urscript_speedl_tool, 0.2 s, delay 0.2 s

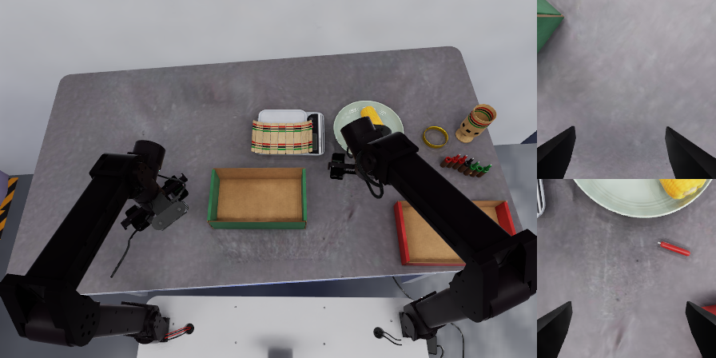R 192 753 346, 11 94 32, 98 -6 -17, 85. L -296 763 260, -3 100 1, -75 -1 -66, 63. Camera 878, -5 91 41, 100 5 0

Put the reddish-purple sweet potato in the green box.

speedl(in_tool([0.043, 0.088, 0.022, -0.06, 0.23, 0.09]), a=5) # right
rq_move(4) # right
speedl(in_tool([-0.024, 0.040, 0.001, -0.02, -0.02, -0.29]), a=5) # left
rq_move(69) # left
